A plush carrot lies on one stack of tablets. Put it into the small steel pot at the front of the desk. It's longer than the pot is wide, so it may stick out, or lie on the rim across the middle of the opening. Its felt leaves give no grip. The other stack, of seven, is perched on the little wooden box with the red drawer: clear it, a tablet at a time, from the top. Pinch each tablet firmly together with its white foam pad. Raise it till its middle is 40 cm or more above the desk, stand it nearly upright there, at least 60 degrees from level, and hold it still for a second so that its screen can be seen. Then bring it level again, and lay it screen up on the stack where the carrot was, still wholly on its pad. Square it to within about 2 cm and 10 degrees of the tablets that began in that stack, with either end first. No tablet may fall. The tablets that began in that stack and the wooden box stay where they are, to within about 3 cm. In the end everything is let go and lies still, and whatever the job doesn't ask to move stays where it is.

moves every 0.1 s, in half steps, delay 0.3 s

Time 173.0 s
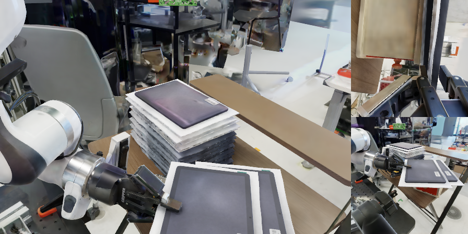C531 R501614348593516467517401498017e403490360

R506484513501492490485
R508470513499492480486
R510456513496492472487
R508432513495492458487
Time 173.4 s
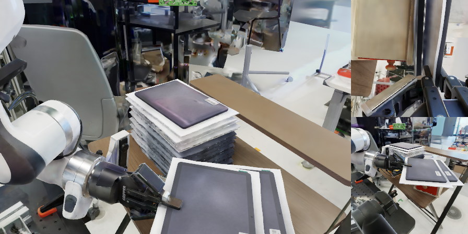C531 R502611348594512468513401499013e403490360

R508412515493494448490
R503390526492492438490
R499378538492488435490
R492356566493482430490
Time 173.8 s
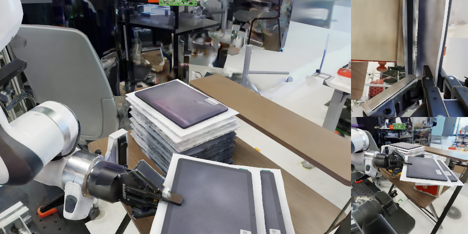C531 R502606347595503468503400501013e401491361

R486340584493478428490
R477326604494472424490
R468316613496470424490
R454316613500468421490
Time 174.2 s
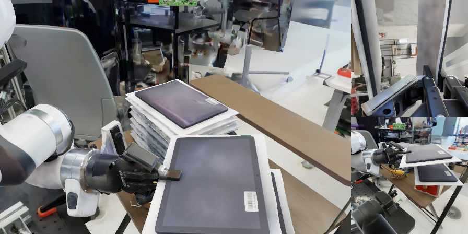C531 R501589351593477473477403505013e396493364

R442318612502466421490
R427328608504466421490
R417334605504464421490
R404346599506464423490
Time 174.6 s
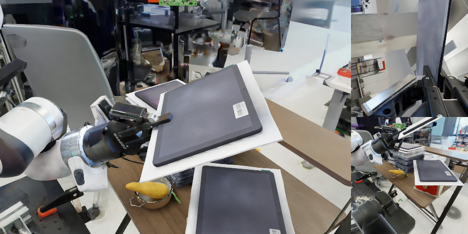C531 R496565364584448483447415503013e390493365

R393354594506462423490
R391374582507464427490
R392390572509466430490
R411418558509470442490
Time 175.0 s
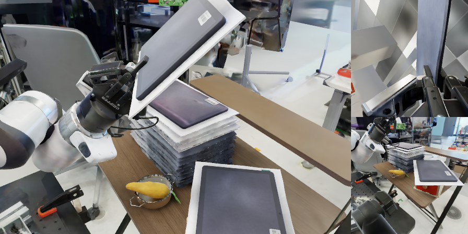C531 R485543375565424490424436494013e384494366

R427440547506476453490
R448462537504480465490
R462474531503484473490
R469482528503484479490
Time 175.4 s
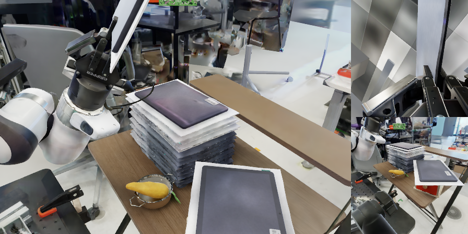C531 R474531380546411493412455484013e380496367

R473484526504486481490
R473484526504486483490
R473482526504486483490
R477486523502490486490
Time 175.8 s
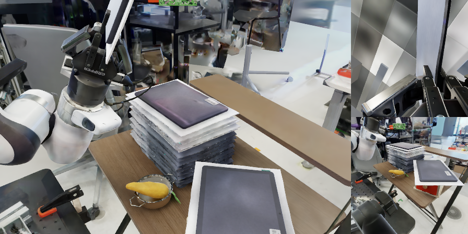C531 R473530381543410494411459483013e379498368

R484492516501492490490
R493498509499496494490
hold
R504500498
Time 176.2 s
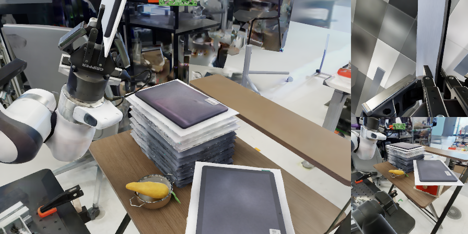C531 R470528384537407495409465478013e378500369

R503500496
R503500496
R503500496
R503500496
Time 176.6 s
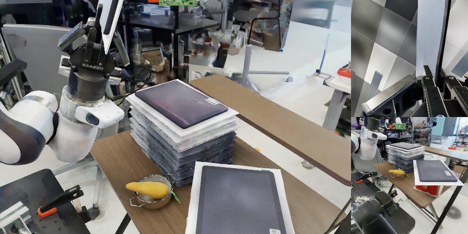C531 R469528385535406496409467477013e377501371

R503500496
R503500496
R503500496
R504500498
R504500498
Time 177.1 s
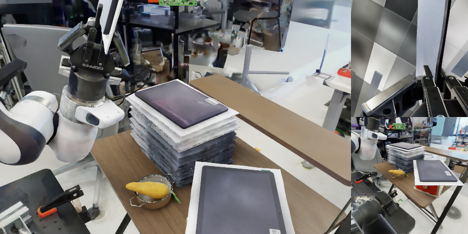C531 R469528385535406496409467477013e377501371

R504500498
hold
hold
hold
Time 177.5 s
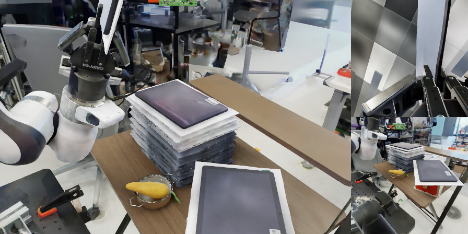C531 R469528384535407496409467477013e377501370

hold
hold
hold
hold
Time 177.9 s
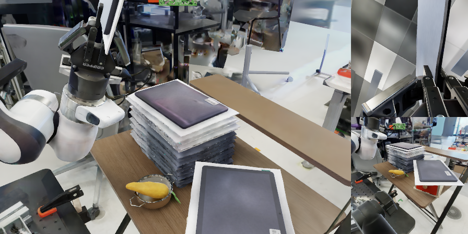C531 R470528384536407495409466477013e377501370

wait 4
R509502507499498506490
R518506512497496510490
R538516527495492523490
R556526543490488532490
R570540562485484544490
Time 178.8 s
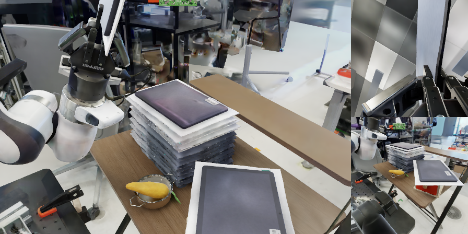C531 R470528384537407495409465477013e378500370

R579552571482482551490
R578564577479482555490
R573570580477482555490
R563580583475482556490
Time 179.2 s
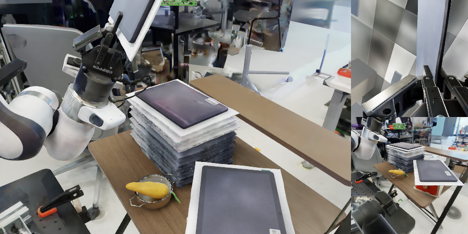C531 R480535392555416504420447472013e379496367

R553586584473482556490
R539594586471482554490
R529600585470480552490
R515606585468480550490
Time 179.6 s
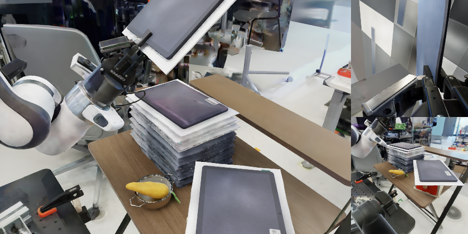C531 R490548405576438519443423472013e382490362

R507610584466480549490
R494614579466482547490
R488614578465482545490
R487606570467484538490
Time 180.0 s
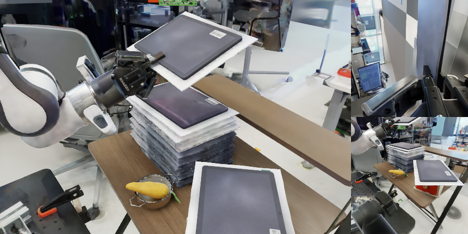C531 R493565417587465536471406480013e385486357

R489598560468486534490
R500582544473490528490
R508572533476494521490
R513558525480496515490
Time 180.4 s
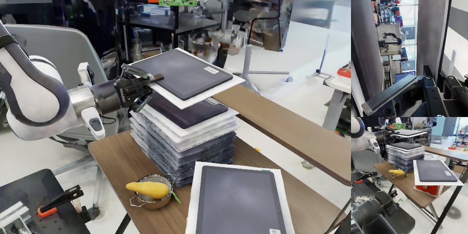C531 R490583426588493547496400494013e388484355

R513550521483498510490
R510542519485498508490
R508536519486498504490
R508530517490496501490
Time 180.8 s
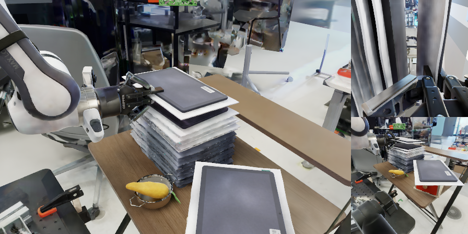C531 R491592429587507548507400502013e390484355

R508524515492496499490
R508522515492496499490
R508522513492498499490
R506518515490498501514
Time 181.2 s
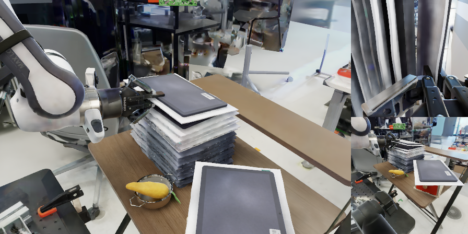C531 R491594429587511548510401504013e391485356

R508514515489498505514
R508510515480496517519
R507506511473496526511
R502504504468496532500
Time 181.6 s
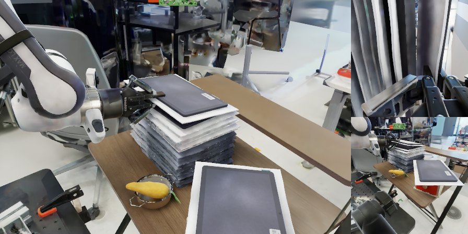C531 R491594430587512548511401505021e392484355

R495504495468498534500
R482510486472496530500
R471520477475498525500
R460528473476498521500
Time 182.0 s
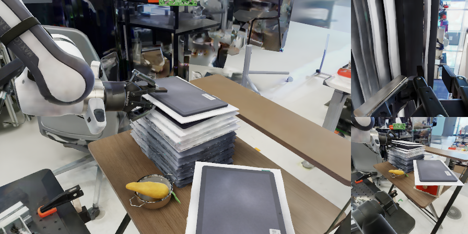C531 R492594431584528546524404515032e394481351

R456534467478500521500
R447534460482500516500
R442532455484500514500
R451526462487500510500
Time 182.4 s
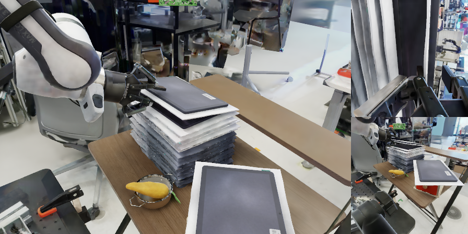C531 R489594429580540545533409523032e397477344

R462522473489500507500
R476518483491500505500
R482516488493500505500
R486520488492500503500
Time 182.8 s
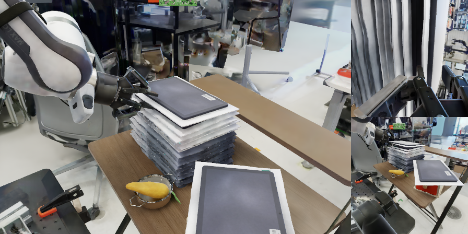C531 R484596425578545543537411526032e397475341

R486526486490500503500
R486526488492500503500
R491520493494500503500
R498512498
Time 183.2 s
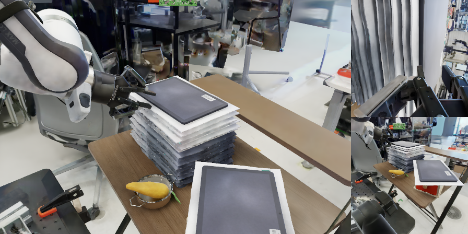C531 R483595424578546543537411527032e397474339

R502508502
R504506503
R505504505
R503502506
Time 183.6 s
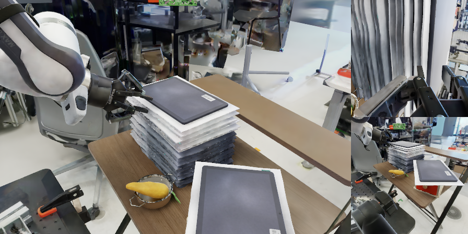C531 R481597423577548542538412529032e396474339

R503500508
R503498508
R503498506
R501498504
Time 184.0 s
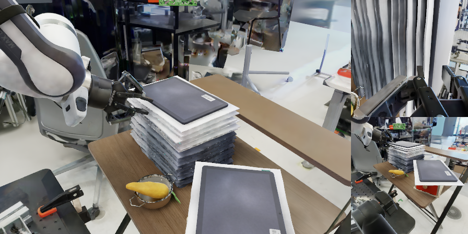C531 R482598423577548541538413530032e396475340

hold
hold
hold
R493498495
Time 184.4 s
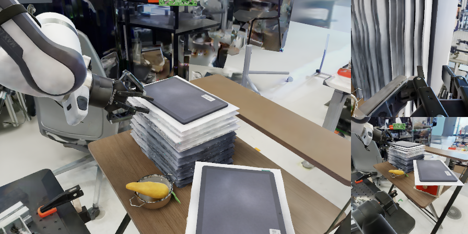C531 R482598423577548542538412530032e396475340

R489496489500500502500
R490494467499508504494
R493490442497514504494
R513492400497530504489
R533490365497540504494
R554498334497552504491
R561508315497560504500
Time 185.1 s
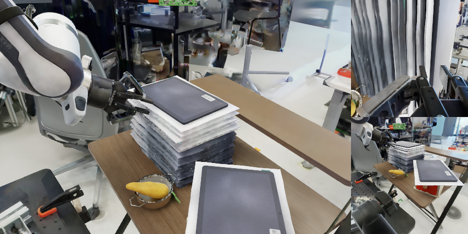C531 R483598419579550536542414528024e397474339

R558530307497562504495
R552548306495564505500
R539568316495562505500
R532584325495562505500
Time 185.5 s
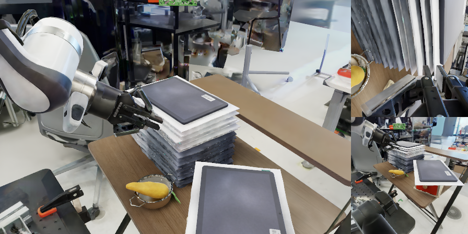C531 R492601396584553512552416514015e400473335

R530582351496552502500
R531576375496544501500
R532556415498530498500
R534538449500518500500
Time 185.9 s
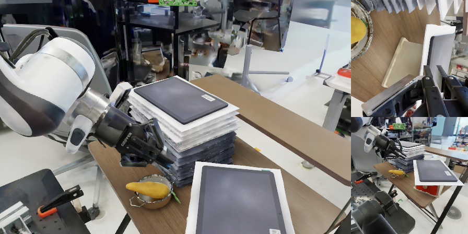C531 R498611370581557485558418498013e403475338

R529522478500510500500
R525514489
R513510494
R506508497
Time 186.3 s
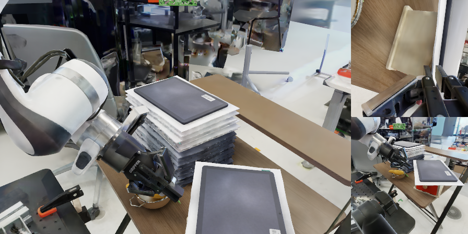C531 R503617360578557474557418492013e405479346

R499508496
R498506496
R497506494
R497506494
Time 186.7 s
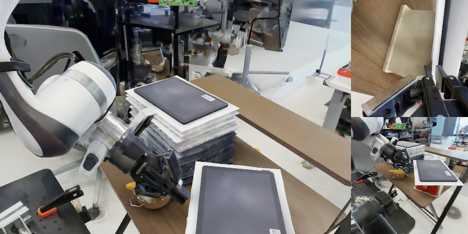C531 R505618360578557474557418492013e406481347

R499504494
R499502494
hold
hold
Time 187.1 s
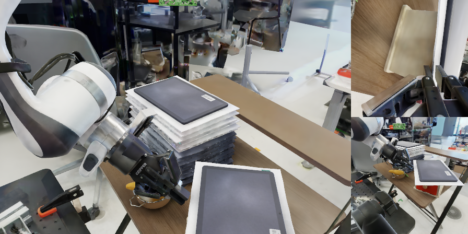C531 R505618359578557473557418491013e406481347

hold
hold
R502498500
R506496499
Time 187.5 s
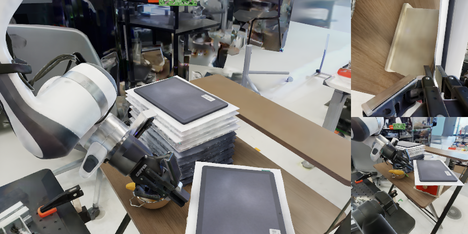C531 R505619359577557473557419491013e407481347

R510496499
R514496498
R516498498
R518498498
R516500500
R516502500
R514506502
R512508502
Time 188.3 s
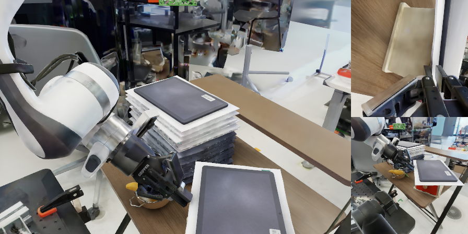C531 R506618358577557472557418490013e407481347

R511508505
R509508505
R509508505
R511506505
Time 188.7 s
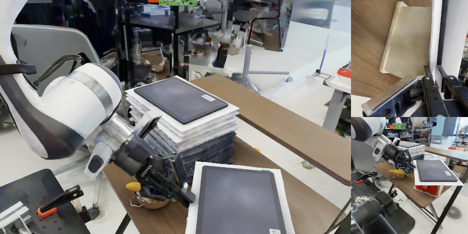C531 R508618358577557472556418490013e408482348

R511506505
R511506505
R509506505
R507504505
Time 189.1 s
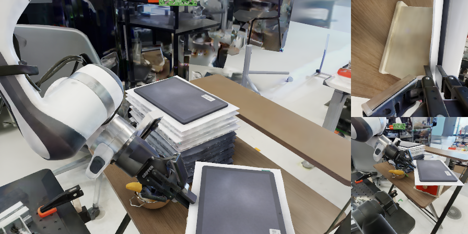C531 R508619358577556471556418490013e408482348

R505504507500494500500
R505504507500494500500
R505504505
R502504502
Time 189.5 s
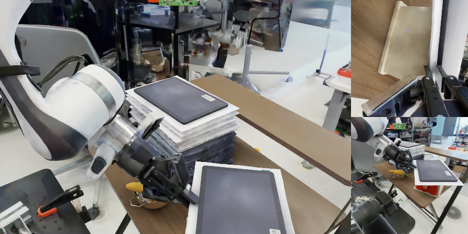C531 R509619358577557472556418490013e408482349

R502502502
hold
hold
hold
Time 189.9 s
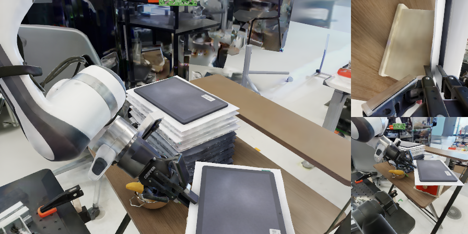C531 R509619358578557473557418491013e409483349

R502500500500500500487
R502502500500500500487
R500502500500500500490
R498500500500500500491
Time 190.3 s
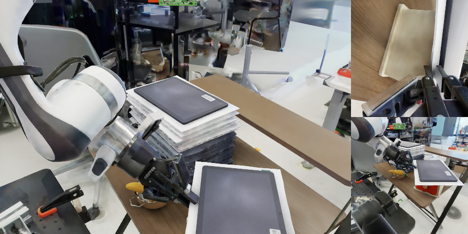C531 R509619358578557473557418491010e409483349

R488490498498502488491
R475482495497504476491
R459480491493508465491
R442480485491510459491
R429488481489512459492
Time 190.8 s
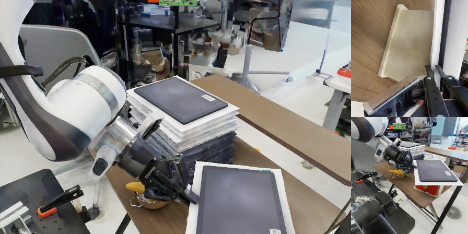C531 R510619358579555473554416490009e408483351

R424492475489516459493
R430494471487518463493
R435496468488518467494
R450496468491514475494
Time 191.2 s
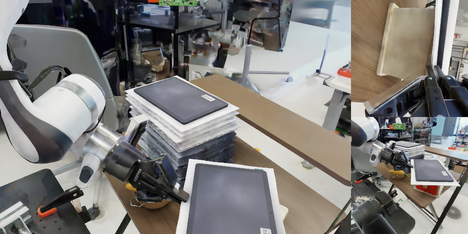C531 R503618359587538469538408491006e402486356

R462496469494512481495
R472496471495510489495
R477496475495510493495
R479496474496510497495
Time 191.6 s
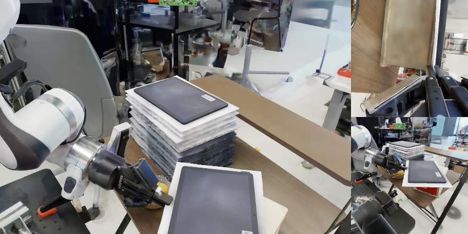C531 R496619357590526464525403493005e397491362

R479496474498510496495
R479496474498510498495
R479496474498510498495
R481498476496508499495
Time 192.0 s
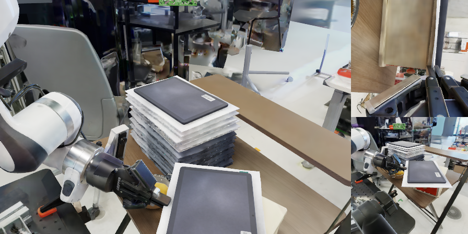C531 R496619357590524464523403494005e396493364

R483498480496506499495
R488498485
R495498491
R499498496
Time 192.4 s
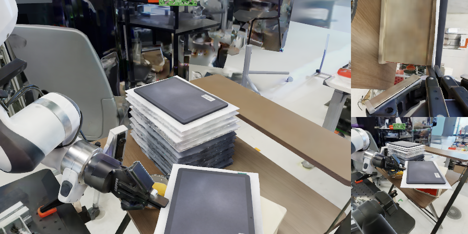C531 R494619355589522461521403493004e396493364

hold
hold
hold
hold
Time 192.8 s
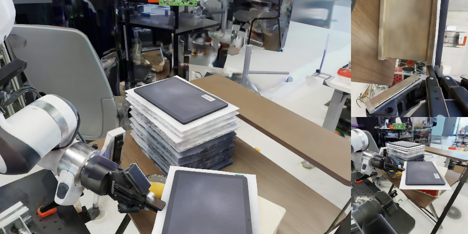C531 R493619354589522460521402494004e395493365

hold
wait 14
R506498499502498500540
R512498498502498500540
R512498498500498500538
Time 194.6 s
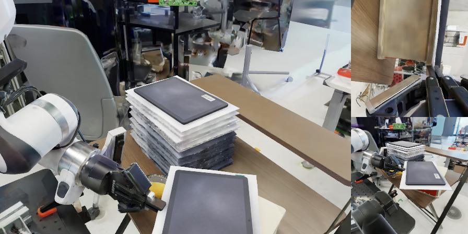C531 R493619354589522459522403494004e396493364

R508502501500496500528
R509506505500492502519
R511508505500490502510
R523510493500482500500
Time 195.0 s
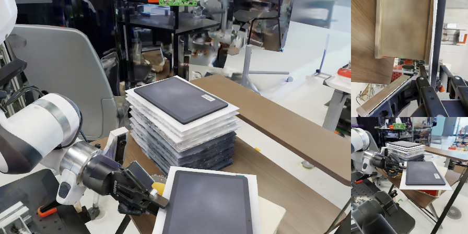C531 R495618352588522458521402494034e396493364

R534514484502476500500
R540514479502476500500
R540516481502480500500
R529512492502486500500
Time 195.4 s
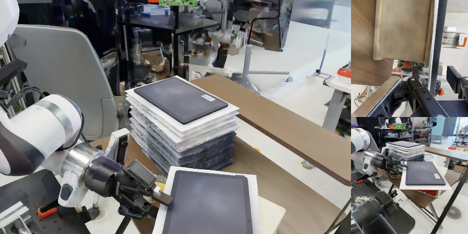C531 R498618351590522463522403496044e398493364

R519512504502490498500
R507508511502492498500
R504506514501492496500
R504504516501492496500
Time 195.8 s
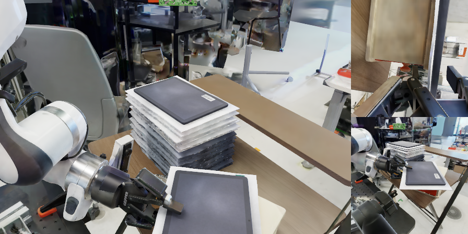C531 R502618347592523468523403497044e400492363

R504500516501492494500
R502496514501492494493
R502492514501492492493
R502486514501492490484
R502482516500492488489
R500478516498492488482
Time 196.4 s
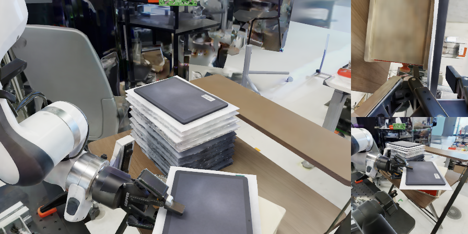C531 R502618347592523468523403496037e400492363

R500474514498492486490
R502472514498492486476
R498482514501494490481
R498486514501494490483
